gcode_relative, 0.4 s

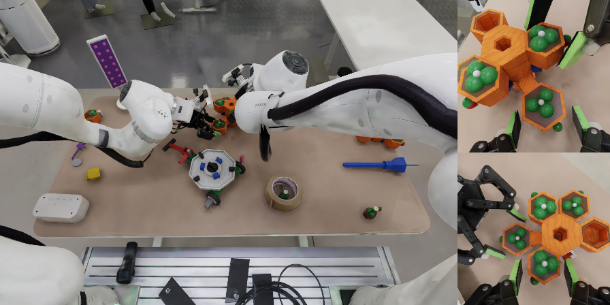R 574 -15 91, 34 38 -86, 74 -67 -1, 60. L 565 61 36, 22 -67 -71, -95 -31 0, 72. Camera -10 -1 721, 56 2 -83, 0 -100 -2

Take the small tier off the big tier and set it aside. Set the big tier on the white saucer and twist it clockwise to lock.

T1 G91 G1 X0.1 Y0.3 Z-0.1 A0.0 B0.0 C0.0 S56.4
T2 G91 G1 X0.7 Y-0.3 Z-1.0 A0.0 B0.0 C0.0 S68.0
